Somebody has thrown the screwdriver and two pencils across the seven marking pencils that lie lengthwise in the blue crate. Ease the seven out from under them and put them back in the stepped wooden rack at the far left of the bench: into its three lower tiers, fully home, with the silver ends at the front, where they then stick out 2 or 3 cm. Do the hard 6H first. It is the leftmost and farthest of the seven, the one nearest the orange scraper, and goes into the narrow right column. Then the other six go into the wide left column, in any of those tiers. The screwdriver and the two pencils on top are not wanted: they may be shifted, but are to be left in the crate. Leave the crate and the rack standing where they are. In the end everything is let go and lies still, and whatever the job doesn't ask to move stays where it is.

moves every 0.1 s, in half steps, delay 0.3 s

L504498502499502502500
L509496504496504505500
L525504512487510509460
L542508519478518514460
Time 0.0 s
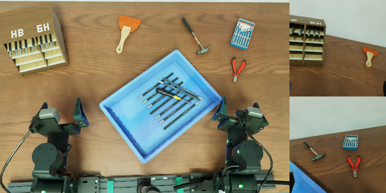C572 R577676304517512598598509482099 L442675300493512599598484509099

L555500525476522520460
L557488528478526523460
L563488531480528524470
L565490532480532524489
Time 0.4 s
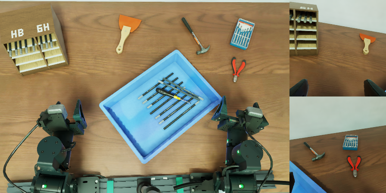C572 R577676304517512598598509482099 L447681302500525597599488503054

L568490533480534524500
L568490533481536522500
L573492533481538522500
L575496532481540522500
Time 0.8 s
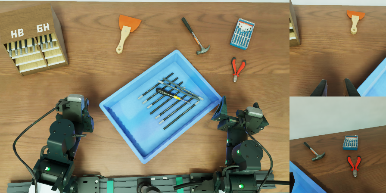C572 R577676304517512598598509482099 L457685305511543589599498489018

L579498534481542522500
L578498536482542520500
L582498537483542519500
L585498536483544519500
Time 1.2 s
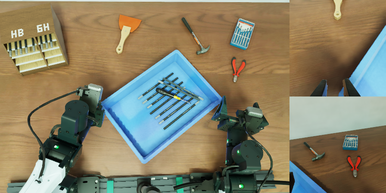C572 R577676304517512598598509482099 L467689309519560578596506471018

L588498538484544517500
L587500540484546517500
L588502538484546515500
L590504539483546512500
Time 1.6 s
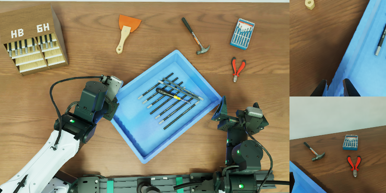C572 R577676304517512598598509482099 L478694314525575562587511452018

L575500532490538508500
L559496525494532504500
L544494518497524503500
L543498517495522502500
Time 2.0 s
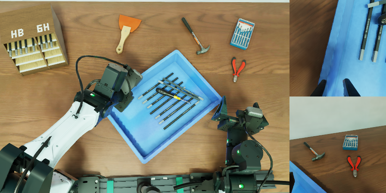C572 R577676304517512598598509482099 L490698318527585544574511434018

L540504514496520500500
L535508510496518500500
L527514504496514500500
L522516501498512499500
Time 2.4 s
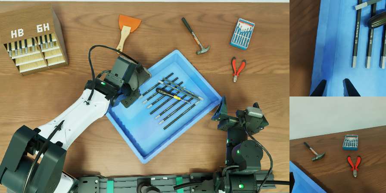C572 R577676305517512598598509482099 L495700320528589536567509426018

L518514499499510497500
L516510499499508497500
L514516498499506497500
L512522497
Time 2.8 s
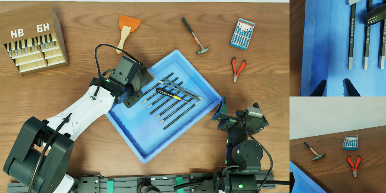C572 R577676305517512598598509482099 L496704320527591532564508424018

L511526496498502499500
L508526493
L510522498498502499500
L510518502502502496500
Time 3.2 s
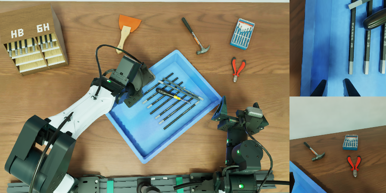C572 R577676305517512598598509482099 L497705321528590533564508423018

L508516502
L506514496
L504512495
L506512496
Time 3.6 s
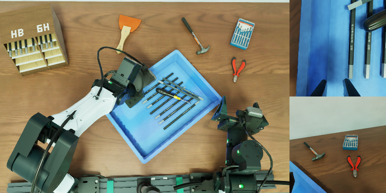C572 R577676305517512598598509482099 L498706321529589534563509423018

L506512496
L506512496
L504510495
L504506495
L505502498
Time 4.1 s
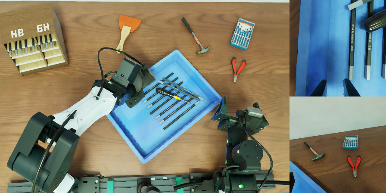C572 R577676305517512598598509482099 L498707321529589534563509423018

hold
hold
hold
hold
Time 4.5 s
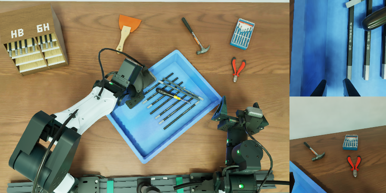C572 R577676305517512598598509482099 L498708321530589533563508423018

L502512495
L506524487501502503500
L506538481
L504542482
L498540490
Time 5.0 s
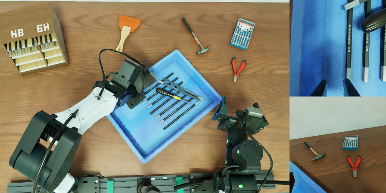C572 R577676305517512598598509482099 L499709320531589534562508422018

L494536495
L489534495
L485532493503498503500
L485522493
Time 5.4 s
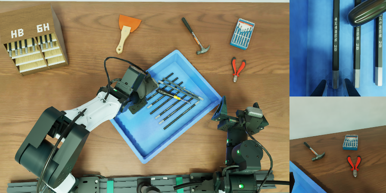C572 R577676305517512598598509482099 L501715318532589533561507421018

L486516496
L486516496498498505482
L486516496498498505482
L486516496498498505494
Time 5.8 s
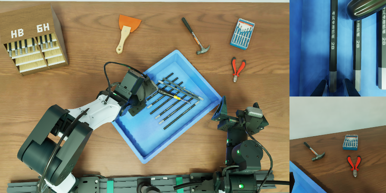C572 R577676305517512598598509482099 L501718317533588534561508421018

L486516496498498505494
L487516494498498505494
L498484510500498504494
L509452528505498504494
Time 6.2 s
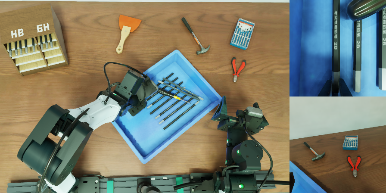C572 R577676305517512598598509482099 L501718317533588534561508421007

L514436533499498513494
L514430533496498518494
L515420533493498525494
L513414534489498530494
L489414519491498529494
L465420504495500524494
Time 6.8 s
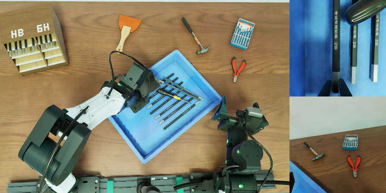C572 R577676305517512598598509482099 L502712317525594525560505420007

L448450485501500518494
L446466480507502510494
L448474479508502506494
L440476473507502503494
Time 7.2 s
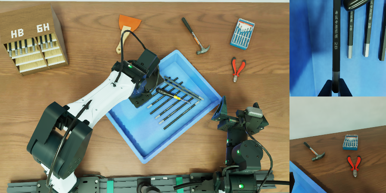C572 R577676305517512598598509482099 L499704314508599511559504419007

L437478469507502499494
L434456466512502492494
L442436469518502484494
L459422484527500475494
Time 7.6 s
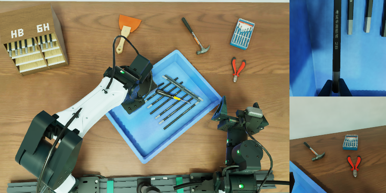C572 R577676305517512598598509482099 L491703308506599510559505419007

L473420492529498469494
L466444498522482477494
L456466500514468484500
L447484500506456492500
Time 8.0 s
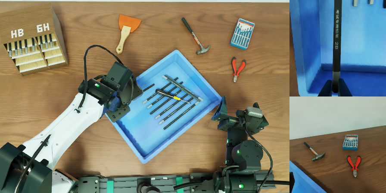C572 R577676305517512598598509482099 L482696303512597519561508421003

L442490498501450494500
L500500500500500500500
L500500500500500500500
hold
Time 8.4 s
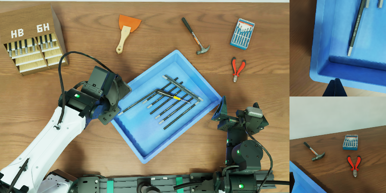C572 R577676305517512598598509482099 L476693302516595526572507431000

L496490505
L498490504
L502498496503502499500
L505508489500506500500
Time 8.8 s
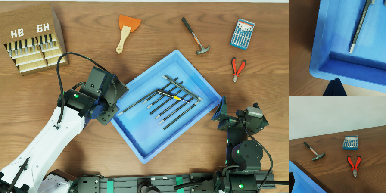C572 R577676305517512598598509482099 L475694301515596525575505434000

L524516496503516493524
L542518504508524486524
L563522511513534482515
L573530509513540482500
L567536507512538483500
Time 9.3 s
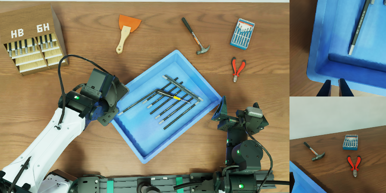C572 R577676305517512598598509482099 L476696302518595527573505432016

L557538504510536487500
L538536500506524492500
L522532495502516496500
L510530492498510499500
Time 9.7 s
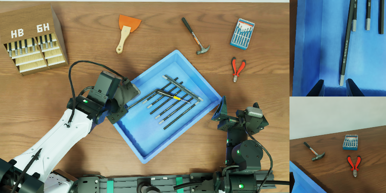C572 R577676305517512598598509482099 L487700306533589533562506422023

L507530494498508499500
L506530496498506499500
L506530496
L503528497
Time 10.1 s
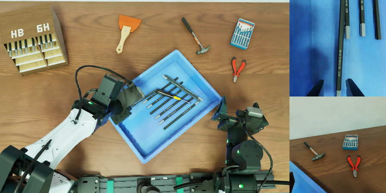C572 R577676305517512598598509482099 L490706307537587532557506418023

L503526497
L503522497
L504518500500504500500
L505516502503504499500
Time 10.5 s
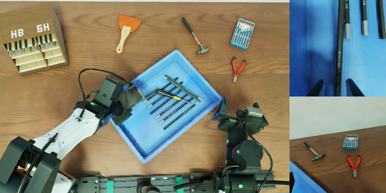C572 R577676305517512598598509482099 L490710307538587532556506418023

L505514502
L505514502
L507512503503504499500
L507506503
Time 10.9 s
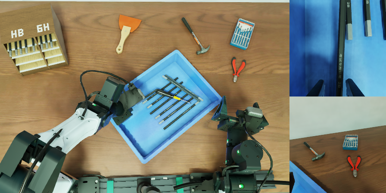C572 R577676305517512598598509482099 L491713308538586533556507418023

L504504500
L503504497
L503504497
L503502497
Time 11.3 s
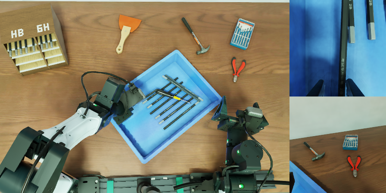C572 R577676305517512598598509482099 L491714309539586534556508418023

L503502497
L503502497
L503502497
hold
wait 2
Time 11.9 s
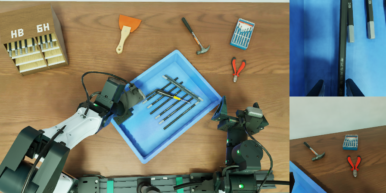C572 R577676305517512598598509482099 L492714309539586534556508417023

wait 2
L501502498
L502506496497500501495
L505512494496500500495
L504510495
L503504497
hold
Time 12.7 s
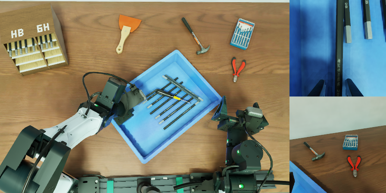C572 R577676305517512598598509482099 L492715308539586533554507416021

hold
hold
L500500500498496499481
L500500500498498499481
L500500500498498499494
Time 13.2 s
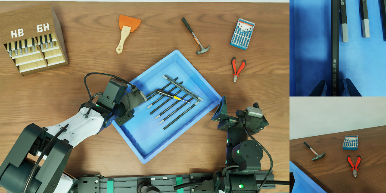C572 R577676305517512598598509482099 L493716308539586532554507416019

L500500500498498499494
L499500502500498500494
L506478511503498497494
L512456523509500495494
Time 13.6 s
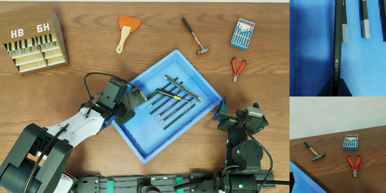C572 R577676305517512598598509482099 L493716308539586532554506416007

L513422526511500494494
L513390530514500493494
L507368532509500495494
L497366530500500500494
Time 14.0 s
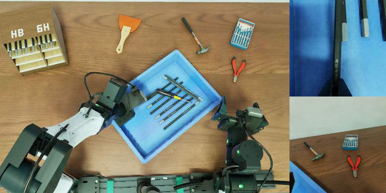C572 R577676305517512598598509482099 L492715307539587530555505416007

L476396524494488504494
L456424524493474506494
L438454520495462506494
L430470523498452505494
